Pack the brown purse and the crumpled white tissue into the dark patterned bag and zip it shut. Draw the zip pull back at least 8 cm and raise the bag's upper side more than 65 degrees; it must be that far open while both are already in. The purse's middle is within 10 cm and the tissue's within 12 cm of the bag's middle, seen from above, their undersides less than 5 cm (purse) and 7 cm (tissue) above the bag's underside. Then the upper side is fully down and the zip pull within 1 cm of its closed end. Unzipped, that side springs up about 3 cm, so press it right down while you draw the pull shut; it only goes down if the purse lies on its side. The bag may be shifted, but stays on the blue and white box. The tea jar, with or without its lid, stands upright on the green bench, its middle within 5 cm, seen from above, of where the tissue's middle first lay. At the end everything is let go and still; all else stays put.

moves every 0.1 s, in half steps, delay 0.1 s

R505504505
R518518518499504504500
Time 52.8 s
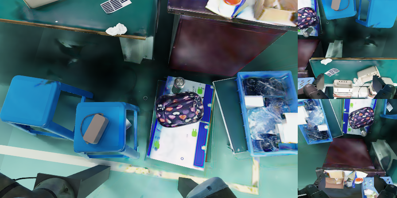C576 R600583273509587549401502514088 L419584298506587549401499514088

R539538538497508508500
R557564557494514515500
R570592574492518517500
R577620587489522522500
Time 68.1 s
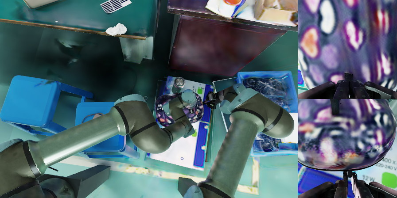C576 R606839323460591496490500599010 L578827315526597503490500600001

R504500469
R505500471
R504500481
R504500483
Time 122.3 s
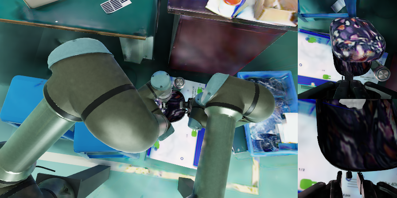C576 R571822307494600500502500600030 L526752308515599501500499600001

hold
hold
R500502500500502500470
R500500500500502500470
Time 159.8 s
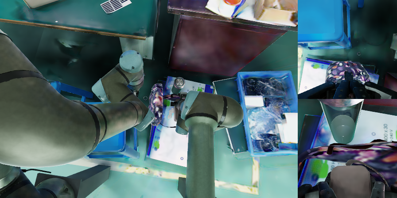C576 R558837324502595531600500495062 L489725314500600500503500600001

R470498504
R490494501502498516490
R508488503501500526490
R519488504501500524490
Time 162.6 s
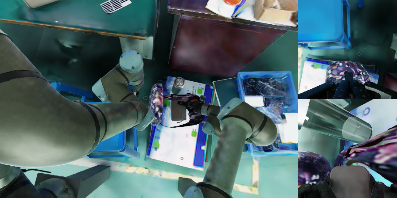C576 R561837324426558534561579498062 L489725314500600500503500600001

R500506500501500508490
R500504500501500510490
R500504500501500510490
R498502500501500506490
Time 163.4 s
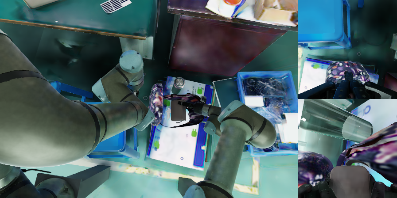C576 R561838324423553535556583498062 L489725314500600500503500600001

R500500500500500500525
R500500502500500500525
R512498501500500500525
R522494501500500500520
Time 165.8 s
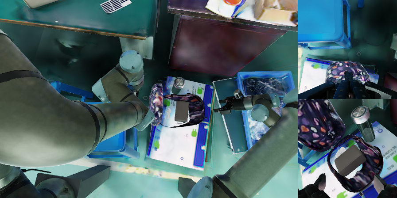C576 R610789307433574505552542574087 L489725314500600500503500600001

R559454471520468481500
R555458473518468484500
R532474484511482491500
R517488494505492495500
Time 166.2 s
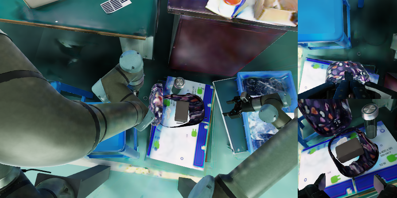C576 R618782303440580502542530586087 L489725314500600500503500600001

hold
hold
R502498502
R502498502
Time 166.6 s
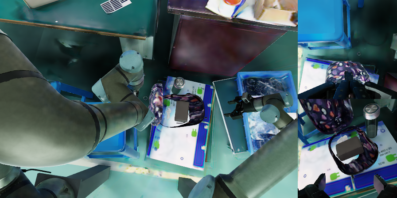C576 R620782302441581502541528587087 L489725314500600500503500600001

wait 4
L504512503
L516548512
L531602520
L537654522
L534692514
L525714503
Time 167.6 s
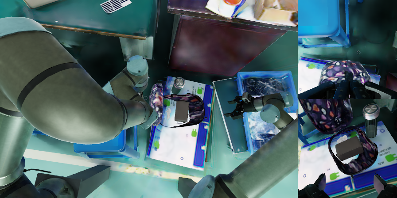C576 R619782302441581502541528587087 L495748318500600500503500600001

L511718491
L498702480
L489664475
L489608479
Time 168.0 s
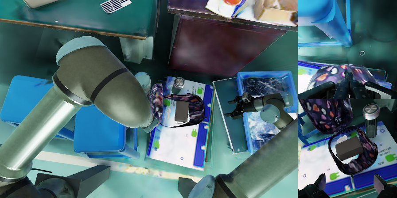C576 R619782302441581502541528587087 L495785315500600500503500600001

L495550489
L500512498
hold
hold
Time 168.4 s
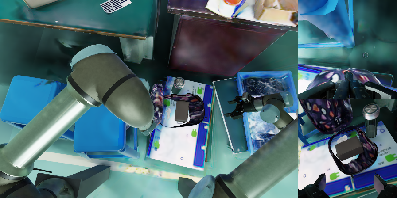C576 R619782302441581502541528587087 L495791314500600500503500600001

hold
L525506503500498498500
L590518507501498492500
L668534505500498484500
L719538497500500480500
L712534486498500480500
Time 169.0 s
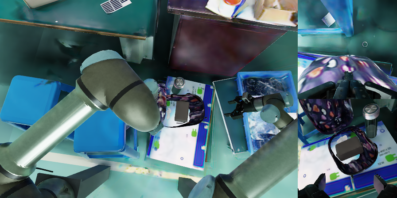C576 R619782302441581502541528587087 L519795315508600500502500600001

L653522481498500486500
L571512487499500494500
L517504494
hold
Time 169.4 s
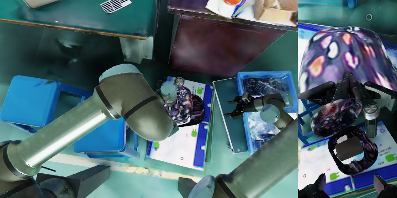C576 R619782302441581502541528587087 L538798313514599500502500600001

hold
hold
L510506501
L537520506500500498500
L576542509501500494500
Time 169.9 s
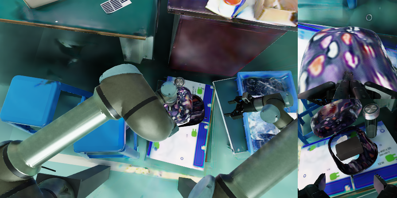C576 R619782302441581502541528587087 L540799313514599500502500600001

L608558509501500490500
L627568502501500490500
L631568498499500490500
L624564489499500490500
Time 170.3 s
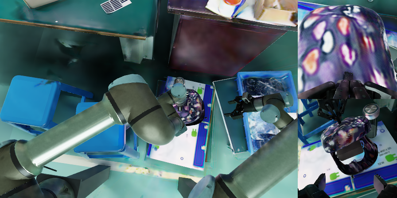C576 R619782302441581502541528587087 L561810314520598500502499600001

L607554487499500490500
L583542484499500492500
L551526488
L521512491
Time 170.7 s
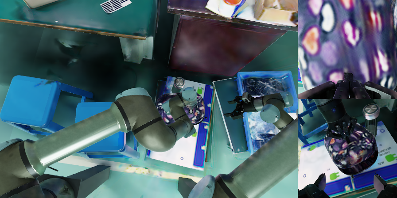C576 R619782302441581502541528587087 L578818312526597500502500600001

L504504498
hold
hold
hold
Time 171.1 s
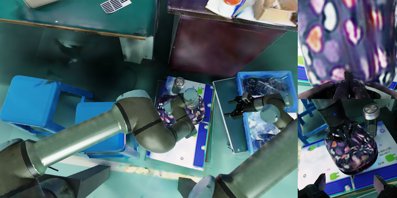C576 R619782302441581502541528587087 L578818312525597500502500600001

hold
R498520500502494498500
R494576501511480491500
R483648496522462481500
R468702486529448474500
R457712477531444472500
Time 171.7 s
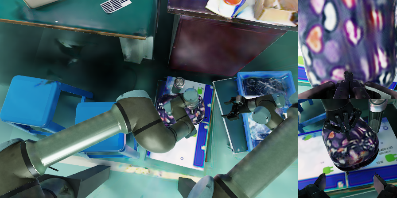C576 R618802302449586501526514596087 L578818312525597500502500600001

R454686471527450476500
R463626474518464484500
R478560485507482493500
R491518493
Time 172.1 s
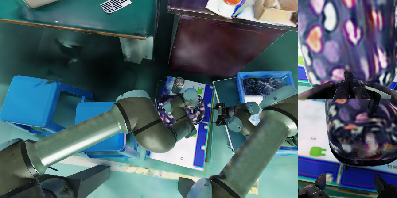C576 R612826299459591501503500600087 L578818312525597500502500600001

R498504496
R498504496
R498504496
R496504497
R498502498
hold
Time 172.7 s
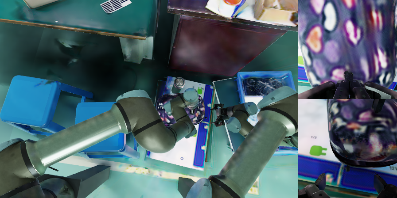C576 R611828298459591501502500600087 L578818312525597500502500600001

hold
R496510499500500500460 L500508500
R494518499500500500460 L502514500
R494516499500500500460 L500514500
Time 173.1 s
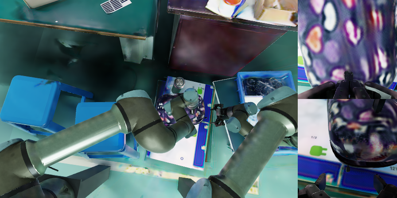C576 R611829298459591501502500600071 L578819312525597500502500600001

R496514500500500500460 L500512500
R496514500500500500474 L500512500500500498500
R494516501500502500484 L500512500
R494514501 L500512502
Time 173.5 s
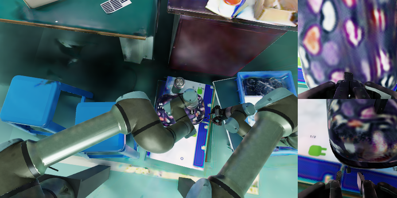C576 R610832298459591501502500600030 L578821312526597500502500600001

R494514501 L502510502
R496514502 L502512502
R496512500 L500510500
R498510500 L498510498
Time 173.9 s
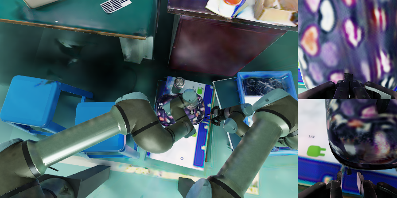C576 R609834298459591501503500600030 L579823312527596500502500600001

R496510500 L498510498
R498508502 L496510499
R496508502 L498510498
R498506500 L496510499
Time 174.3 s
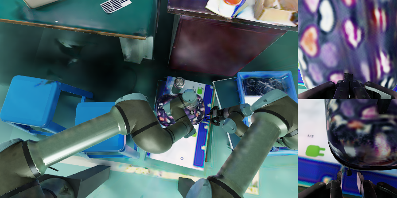C576 R609836298459591501503500600030 L579824312527596500502500600001

R498506500 L496510499
R498504500 L496508499
R498506500 L496508499
R498506500 L496508499
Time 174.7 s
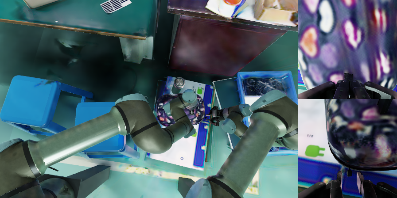C576 R608837298459591501503500600030 L579825312527596500502500600001

R498506502 L496508499
R498504502 L496508499
R498504502 L496508499
R498504500 L496508499
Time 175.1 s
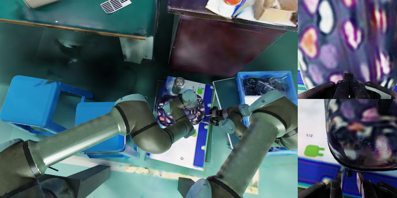C576 R608838298459591501503500600030 L579825312527596500502500600001

R498506500 L496508499
R498506500 L496508499
R498506502 L496508499
R498504502 L496508499
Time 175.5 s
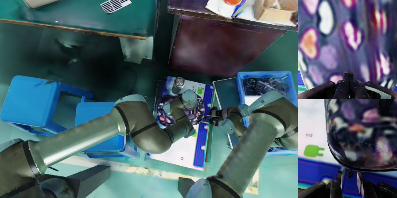C576 R608839298459591501503500600030 L579826312527596500502500600001

L496506499
L496504499
L498502500
L498502500
R500500502500500500470
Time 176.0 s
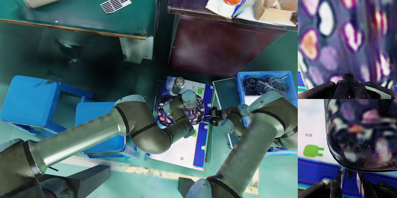C576 R608839298459591501503500600030 L579827312527596500502500600001

R500500502500500500470
R500500500500500500471
R500500498500500500486
R500500498500500500490
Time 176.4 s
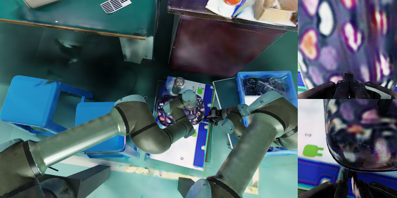C576 R608839298459591501503500600010 L579827312527596500502500600001

R500500500500500500490
R499500510500500500490
R501500522
R500500532
R500500532
R500500532
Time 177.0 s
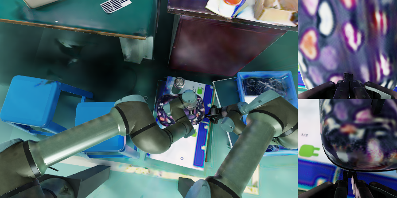C576 R608839302459591501503500600010 L579827312527596500502500600001

R500500530
R500500530
R502500530
R500500532
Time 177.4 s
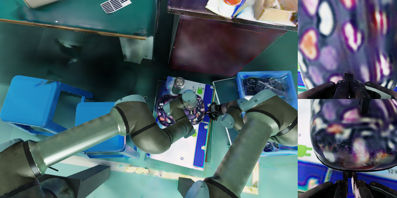C576 R608839307459591501503500600010 L579827312527596500502500600001

R500500532
R500500532
R502500530
R502500532
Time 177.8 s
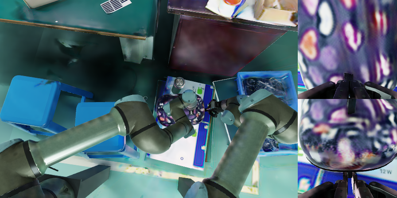C576 R608839312459591501503500600010 L579827312527596500502500600001

R502500532
R502500532
R502498530
R500498520
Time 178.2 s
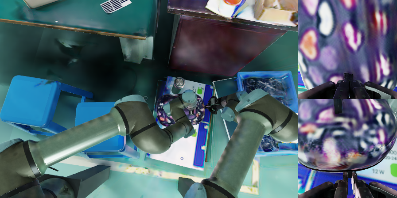C576 R608839318459591501503500600010 L579827312527596500502500600001

R500498520
R500500520
R501500524
R500500520
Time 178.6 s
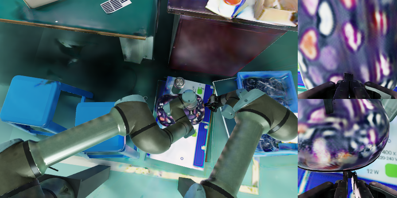C576 R608839322459591501503500600010 L579827312527596500502500600001

R500500518
R502500518
R502500516
R502500514
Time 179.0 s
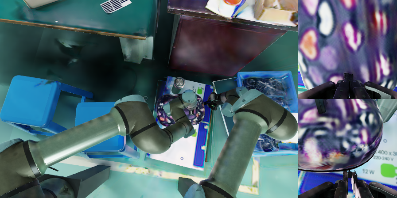C576 R608839324459591501503500600010 L579827312527596500502500600001

R501498512
R501498512
R501498512
R501500512
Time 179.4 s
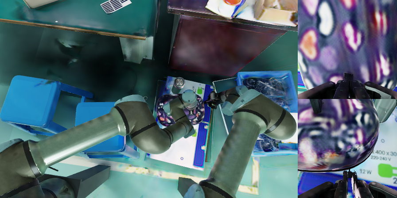C576 R608839326459591501503500600010 L579827312527596500502500600001

R501500512
R501500508
R501500508
R501500506
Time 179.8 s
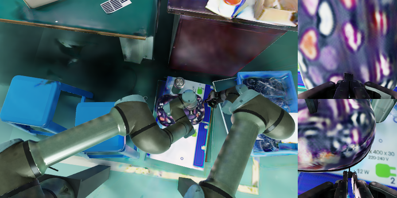C576 R608839328459591501503500600010 L579827312527596500502500600001

R501500508
R501498508
R501498508
R501498508
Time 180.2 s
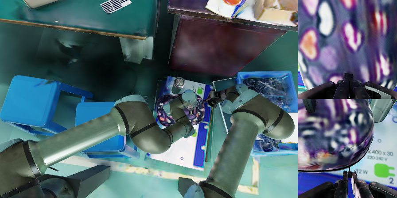C576 R609839329459591501503500600010 L579827312527596500502500600001

R501500508
R501500510
R501498510
R501498510
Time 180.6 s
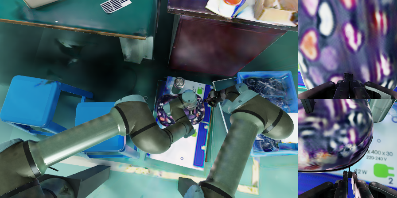C576 R608840330459591501503501600010 L579827313527596500502500600001

R501498510
R501498508
R501498506
R503498506
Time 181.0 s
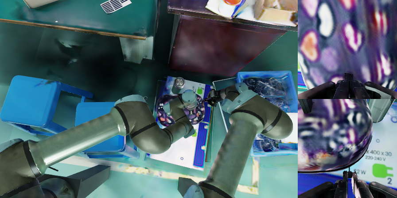C576 R608840330459591500503501600010 L579827313527596500502500600001

R503498506
R503498506
R500498504
R500498504
R503498506
R503496506
R502496504
R500498504
R500496504
R503498506
R502498504
R505478505500500500540 L498480498
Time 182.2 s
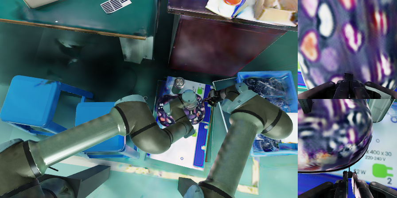C576 R608840330459591500503501600010 L579827313527596500502500600001

R509458505500500500540 L498458496
R511438507501502506540 L475430493
R511434509501504512540 L457418491
R505432509503508522540 L432414486
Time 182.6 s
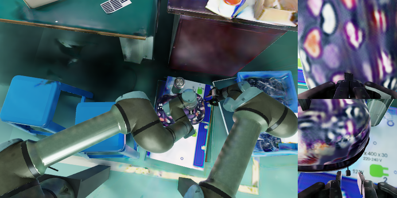C576 R609833331457590501503501600038 L576820311526597499502500600001

R501432512503510528540 L428418487
R499432512504512532531 L422422485
R497432512504512532519 L422422485
R497432512504512532507 L434432488
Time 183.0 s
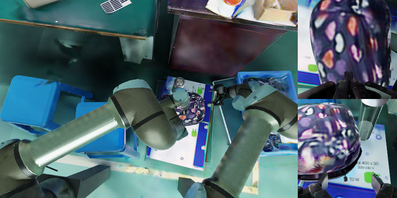C576 R609821332442581505510500600084 L562806308526597499502500600001

R497432512504510532500 L446442488
R501456508502506520500 L473466495
R505478505503502508500 L490482499
R504496503 L504496503
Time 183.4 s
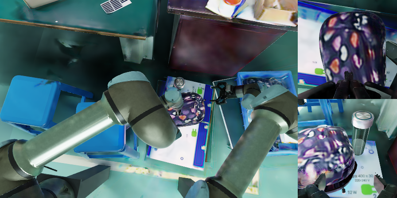C576 R608811333430571510515501599087 L552798306526597500502500600001

R504498501 L502496502
R502496504
R502498504
R502498502 L504496501
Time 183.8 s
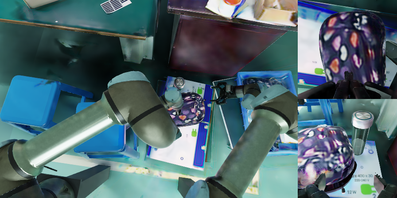C576 R608811334430571511515500599087 L553798306526597500502500600001

L502498502
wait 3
R491504507500504502500
R467516524502512504500
R427530545505524507500
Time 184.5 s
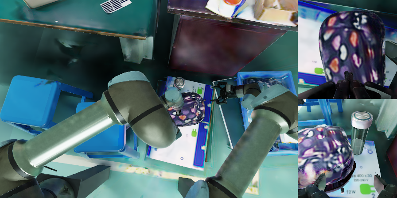C576 R607811336430570513517499598087 L553797307526596500502500600001

R390540554506532513500
R365536553506536519500
R356528542507534523500
R360514527507528525500
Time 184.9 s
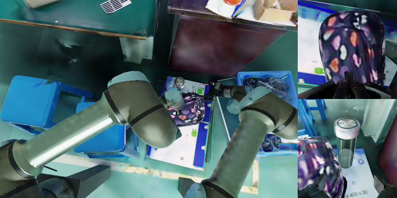C576 R586817346428562531538497593087 L553797307526596500502500600001

R382506510505520524500
R419502500502512518500
R461504495501506510500
R487504496
